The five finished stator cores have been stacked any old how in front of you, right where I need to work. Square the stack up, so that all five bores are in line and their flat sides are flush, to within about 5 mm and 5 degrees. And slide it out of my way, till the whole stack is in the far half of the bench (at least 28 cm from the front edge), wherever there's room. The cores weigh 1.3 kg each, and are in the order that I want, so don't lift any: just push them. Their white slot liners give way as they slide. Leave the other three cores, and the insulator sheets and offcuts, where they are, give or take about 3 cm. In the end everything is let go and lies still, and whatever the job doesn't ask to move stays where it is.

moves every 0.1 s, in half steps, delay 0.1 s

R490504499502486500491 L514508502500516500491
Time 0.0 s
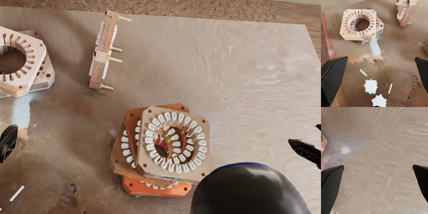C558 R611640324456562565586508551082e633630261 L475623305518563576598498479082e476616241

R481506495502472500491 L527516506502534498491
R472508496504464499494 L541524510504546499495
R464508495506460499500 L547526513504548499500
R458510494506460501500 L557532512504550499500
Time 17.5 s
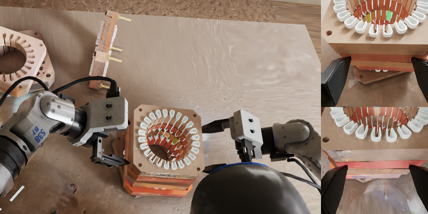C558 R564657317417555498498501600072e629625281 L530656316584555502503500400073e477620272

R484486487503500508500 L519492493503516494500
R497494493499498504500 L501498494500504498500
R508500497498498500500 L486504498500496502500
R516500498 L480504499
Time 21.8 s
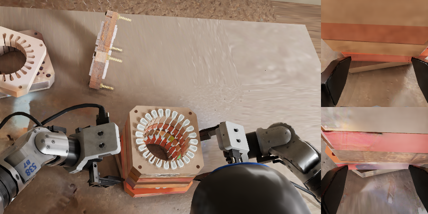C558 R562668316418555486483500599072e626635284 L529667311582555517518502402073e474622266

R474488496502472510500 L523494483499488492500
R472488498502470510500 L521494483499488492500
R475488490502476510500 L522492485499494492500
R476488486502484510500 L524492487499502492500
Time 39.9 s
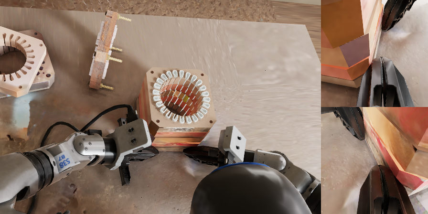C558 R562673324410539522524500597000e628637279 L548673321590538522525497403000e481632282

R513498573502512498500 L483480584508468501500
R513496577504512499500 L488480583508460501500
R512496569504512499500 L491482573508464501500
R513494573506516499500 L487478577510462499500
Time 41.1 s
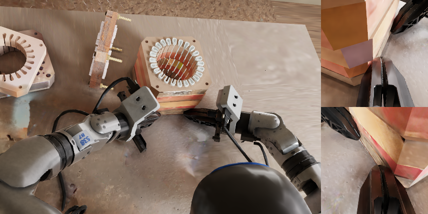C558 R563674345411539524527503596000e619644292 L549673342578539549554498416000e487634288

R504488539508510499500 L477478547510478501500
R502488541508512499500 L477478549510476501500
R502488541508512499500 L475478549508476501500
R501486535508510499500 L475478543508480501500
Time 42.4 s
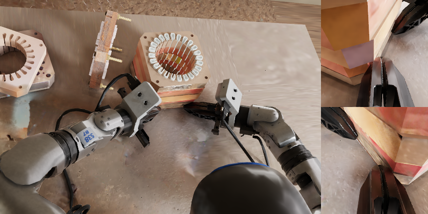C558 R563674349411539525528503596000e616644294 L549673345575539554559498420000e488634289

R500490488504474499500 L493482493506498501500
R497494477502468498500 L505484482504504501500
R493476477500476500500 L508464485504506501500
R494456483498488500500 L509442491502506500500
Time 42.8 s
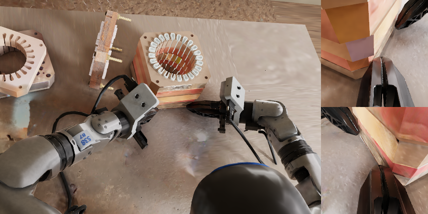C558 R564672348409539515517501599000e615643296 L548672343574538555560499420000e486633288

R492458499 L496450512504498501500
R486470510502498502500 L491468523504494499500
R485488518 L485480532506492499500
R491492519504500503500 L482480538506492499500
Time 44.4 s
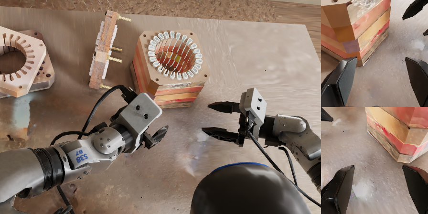C558 R573667340413542526530503595064e626635285 L544662334564538566572500430066e480627281

R516464486505508505509 L483478467502490500508
R520470491505506505500 L483482475502492500500
R515474492503504505500e509490479 L489484480502494500500
R511480496503504505500e507496483 L490486484
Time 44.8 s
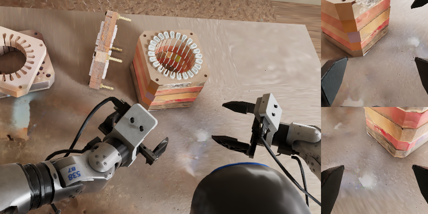C558 R578663337415541532536502593081e629630279 L541660329560538571576499436081e477625275

R507482497 L491490491
R507484497504502501500 L491490491502496500500
R508486497 L491490491
R511486496502502500500 L489490490
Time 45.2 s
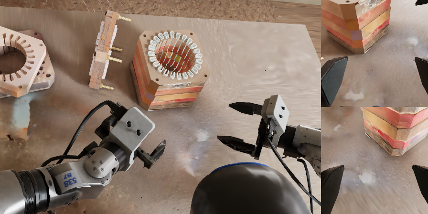C558 R581661337415540535539502592081e630629277 L539658326558538572578500437081e476624272

R509488495 L491490493500496500500
R505490497 L495494495
R498492500 L501496496
R498494500
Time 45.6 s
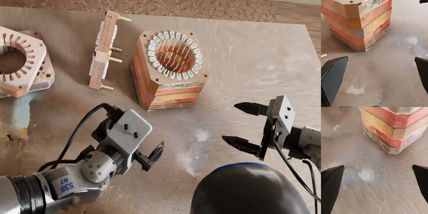C558 R582660336416540536540502591081e631627276 L538657325557538573579499439081e475623270

R498496500
R498496500
hold
hold
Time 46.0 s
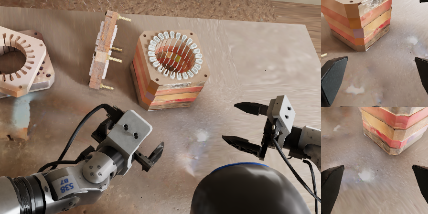C558 R582659336416540536540502592081e631626276 L538657325557538573579499439081e475623270

hold
hold
hold
hold
R499502510500516502480 L495502509500486500480
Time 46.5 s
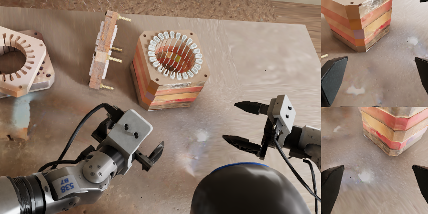C558 R582659336416540536540501592081e631626276 L538657325557538573579500439081e475623271

R497502520500528500480 L491502519500472500480
R496500528500538500468 L489504523500462498468
R498500530502538500478 L484504524500460498478
R498502530500540500467 L482504526500458498468
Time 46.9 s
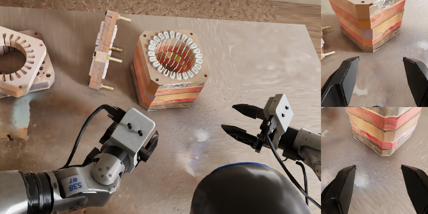C558 R582659339422540549554501584048e631626275 L537657328545538581588500452048e477625275

R500502530500540500477 L482502528500458498478
R498502528498540500467 L482504528500456498468
R498502528500540500478 L480502527500456500478
R484506538498526500491 L486504542500470500492
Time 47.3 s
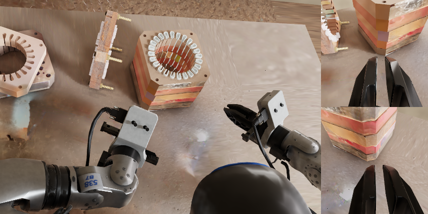C558 R582659345437539567573501569004e630627276 L535658332524538589597500474005e481628282

R471514546498512498500 L491504559502484498500
R468522554497504495500 L495504574502492498500
R476530555495502491500 L501504575
R473528561495502491500 L500502581
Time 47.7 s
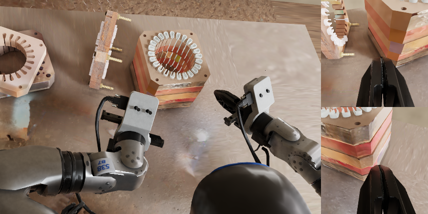C558 R575659353440537571577502564000e627634283 L534660341515539591599500484000e486630288

R472526567497502493500 L498500585e523516520
R474522541497500493500 L505496559e520520515
R480516513497498495500 L513490532504500499500
R471504490498490500500 L531482509507508497500
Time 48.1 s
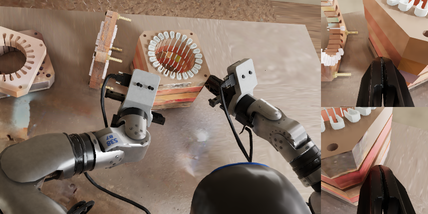C558 R570662362442539571578502563000e620639292 L535662352514540591599500485000e490632291

R458496482499484506500 L544482501507514495500
R453494479499482506500 L547482499505516493500
R451494479499482508500 L549482497505518491500
R451494479499482508500e489516506 L545482497505516491500e507514505
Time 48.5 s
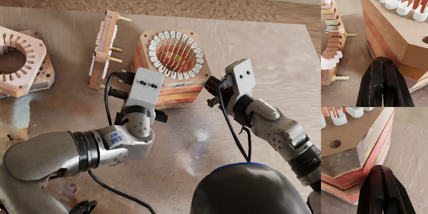C558 R570663362442540571578501562000e620640292 L536662353513540591599501485000e491633292

R453494479499482508500 L545480497505516491500e508514503
R453492479499480508500 L545480497507518493500
R453492477499480506500 L545480495507518495500
R481494489500488502500 L514484498505510497500
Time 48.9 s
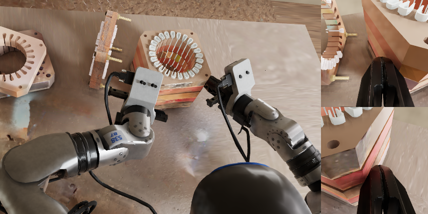C558 R570663363443540572579501562000e620641292 L536662354513539591599501486000e491634291

R508496499502498498500 L484488500504502499500
R512496502503500496500 L478488501504500501500
R525492479502502498540 L482488473504498501540
R537486457504502499540 L488488444504498501540
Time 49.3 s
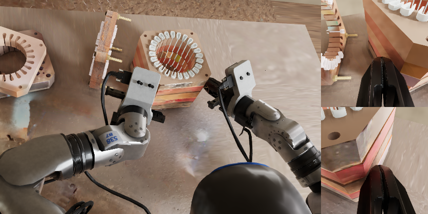C558 R571664361442541570578502563005e621640291 L535661353515539591599500484005e489634290

R524480459504500501531 L498488447504500499530
R513472453508496503540 L504484444504502499540e481514479
R518476446506496503540 L505486438504502499540e483516479
R527478439506498501530 L502482432504502501529
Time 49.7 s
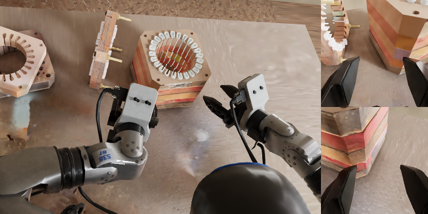C558 R578664353444543571578501562060e626637283 L534661343515540591599500484062e485635287

R505472464507496505512 L505480454506502499510
R495472477507482505500e509488479 L507488469504514499500
R497480479506470503500 L508492475504528499500
R506488475504464501500 L510492471502538500500
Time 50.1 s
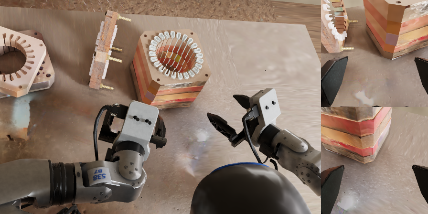C558 R580661345439541568575503566081e630632276 L534659335518538590598500480081e482635283

R508488475504462499500 L517494466502542500500
R506488475504462499500 L517496468500540500500
R509492477504468499500 L514496472502534500500
R509496481502474498500 L512498475500530500500
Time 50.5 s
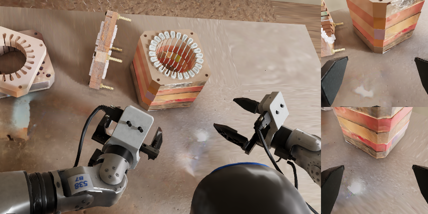C558 R581660341425540553558503581081e631630275 L535658330537538585591500459081e477631275

R505498491502484498500 L510498485500518500500
R505498491502486498500 L506500487500516500500
R506498489502482498500 L508500485502520500500
R506500485500480498500 L505498482502522500500
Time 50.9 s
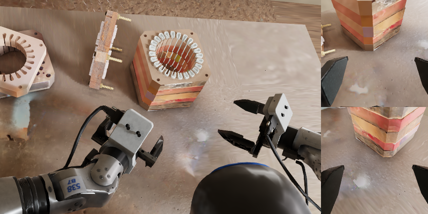C558 R581659338419539544548502588081e631630275 L537658327548538579586499448081e475629272

R506502487500482498500 L506498485502520500500
R503502490500488498500 L503500490500512500500
R503502496 L501502496
hold
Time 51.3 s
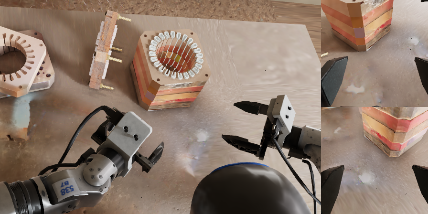C558 R582659336415539536540501592081e631630275 L538657325556538574580499440081e474628269

L496502501
L498502502
hold
hold
